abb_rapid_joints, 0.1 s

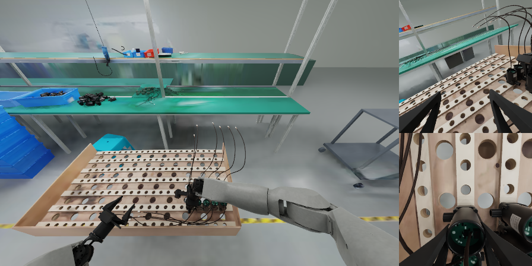R joints -51 -18 93 74 -22 -43 32, 491 118 96, 0 30 -96, 100 -1 0, 44. L joints -12 80 -46 -100 32 -48 -25, 422 415 266, 91 -41 -2, -39 -87 -30, 71. Torso joints -195. Base. Camera 157 59 927, 77 0 -64, 0 -100 0
T_ROB_R: MoveAbsJ [-51.1,-17.7,93.4,74.1,-22.4,-43.3,32.1], vmax, fine, tool0;
T_ROB_R: g_MoveTo 43.5;
T_ROB_L: MoveAbsJ [-12.2,79.6,-46.5,-99.6,32.5,-47.7,-25.4], vmax, fine, tool0;
T_ROB_L: g_MoveTo 71.1;
Set_torso [-194.8];
Set_base [0.0,0.0,0.0];

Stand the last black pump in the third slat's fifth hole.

T_ROB_R: MoveAbsJ [-51.0,-17.3,93.4,73.2,-22.4,-42.7,32.1], vmax, fine, tool0;
T_ROB_R: g_MoveTo 32.7;
T_ROB_L: g_MoveTo 71.9;
